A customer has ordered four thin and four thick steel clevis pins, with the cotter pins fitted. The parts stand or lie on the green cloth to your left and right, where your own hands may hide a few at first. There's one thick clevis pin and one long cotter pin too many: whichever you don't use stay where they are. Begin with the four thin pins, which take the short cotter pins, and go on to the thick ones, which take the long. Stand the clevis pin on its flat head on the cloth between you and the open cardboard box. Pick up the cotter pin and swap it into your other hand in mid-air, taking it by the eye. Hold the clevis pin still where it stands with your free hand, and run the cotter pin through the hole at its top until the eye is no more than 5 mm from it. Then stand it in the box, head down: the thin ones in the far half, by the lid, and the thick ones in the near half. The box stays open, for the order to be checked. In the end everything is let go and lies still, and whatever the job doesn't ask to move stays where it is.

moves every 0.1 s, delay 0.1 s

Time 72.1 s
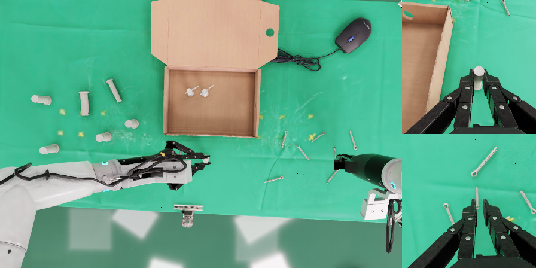C592 R586712228501600501400501491010e599582184 L500708226574567504506500400012e418603184

R498519498 L501501500
R496513499 L501501501e508500505
R496507499 Le508499505
R496504500 L501500501500500499515
R498503499 L500500501500500500515e505499504
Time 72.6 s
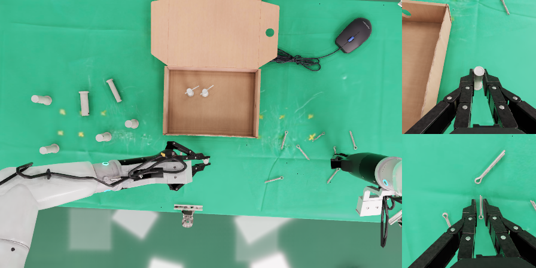C592 R586718228501600501400501491010e596585184 L500709226574567504506500400013e420603184

R498502499 L501499502500500500512
R498501500 L500499502
R498501500500500501490 L498501501
R498501500500500501490 L501498501
hold
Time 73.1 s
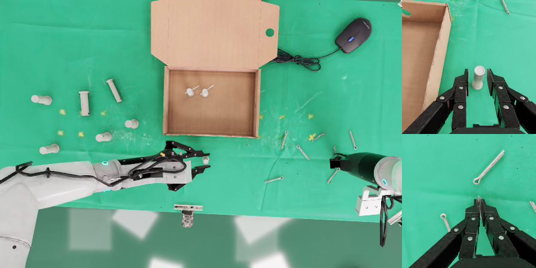C592 R586719228501600501400501490003e595585184 L500709226574567504505500400026e421603185

hold
hold
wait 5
R500493499 L497497500500500499500
R500486499499501501499 L495493500500499498500
R493477500498510503499 L491484501499494494500e475502483
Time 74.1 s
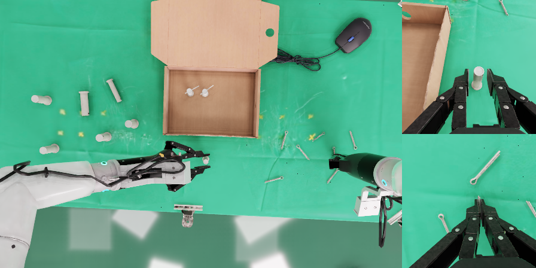C592 R585718227500600500400500491002e596585184 L500708226575566504505500400026e419603183

R484470503498519506499 L486478500499490491500
R468472504497529509499 L481483494495484490500
R460476502496539510499 L483488490493480489500
R456482502495543511499 L487494485490478488500
R461488500494544510499 L490497482488476487500
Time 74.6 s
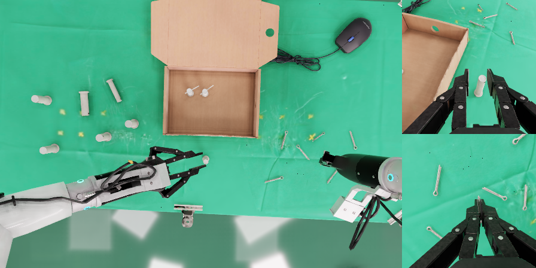C592 R570706227485599497411487543002e599581184 L496696227583551521529492405026e407606168

R467492496491544509499 L494499482486475486492
R468492497490544509499 L496501479485474486492
R470492499489544509499 L499502479484473486494
R470492499489543509499 L502503476482473485500
R471492498487543510499 L504504475481473484500
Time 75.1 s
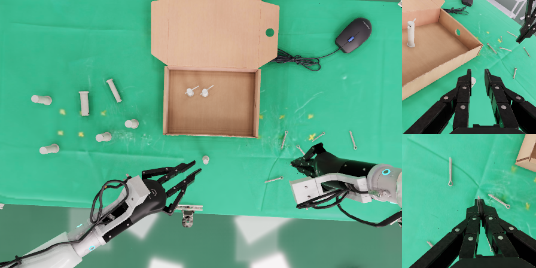C592 R552702225467594500477492597002e601584179 L494692224578537550562462432018e405612139

R471492498485542510499 L506502475481473483500
R472493498483542510499 L507502476482476485500
R470492499483541511499 L508501477484479487500
R470493498482540511499 L506501484489485491500
R470493498481540512499 L505502487492489494500
